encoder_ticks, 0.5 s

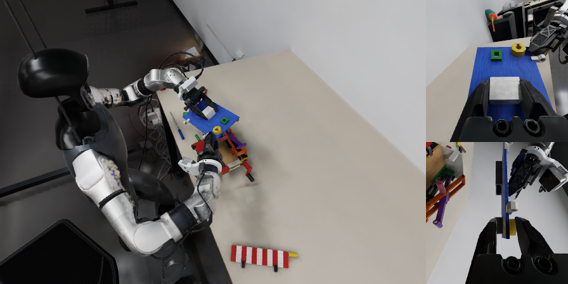R joints -27 -64 22 3 -49 -44 -21, 319 -92 217, 46 89 4, -35 14 93, 22. L joints -51 37 -18 -11 -28 43 -47, 343 -9 232, 38 -88 -29, -91 -30 -29, 34. Camera 117 -545 792, 26 58 -77, 92 -40 0
1737,1316,2299,2078,1486,1550,1806,22,1468,2471,1844,1928,1725,2542,1511,34

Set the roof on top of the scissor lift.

1738,1319,2299,2074,1490,1554,1807,0,1468,2471,1843,1928,1725,2544,1513,51
